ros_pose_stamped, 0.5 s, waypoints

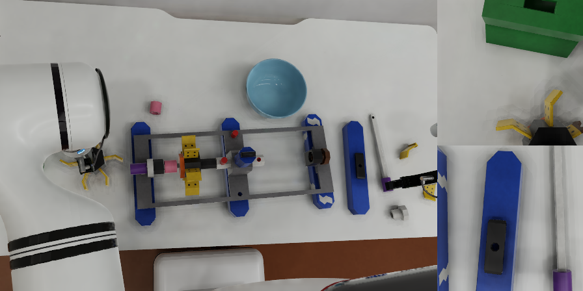R 248 -384 71, -2 15 -99, 10 -98 -15, 43. L 321 326 79, 1 0 -100, 98 19 1, 22. Camera 153 197 892, 23 -17 -96, -5 -98 17
right_pose: {position: {x: 0.2483, y: -0.3835, z: 0.0710}, orientation: {x: -0.996, y: -0.049, z: 0.005, w: 0.078}}
right_gripper: {position: 0.0429}
left_pose: {position: {x: 0.3214, y: 0.3262, z: 0.0787}, orientation: {x: 0.638, y: 0.770, z: 0.003, w: 0.002}}
left_gripper: {position: 0.0219}

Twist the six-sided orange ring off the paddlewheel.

right_pose: {position: {x: 0.2525, y: -0.3214, z: 0.1279}, orientation: {x: -0.976, y: -0.125, z: -0.053, w: 0.172}}
right_gripper: {position: 0.0566}
left_pose: {position: {x: 0.3391, y: 0.3144, z: 0.1226}, orientation: {x: 0.707, y: 0.705, z: 0.036, w: 0.039}}
left_gripper: {position: 0.0000}
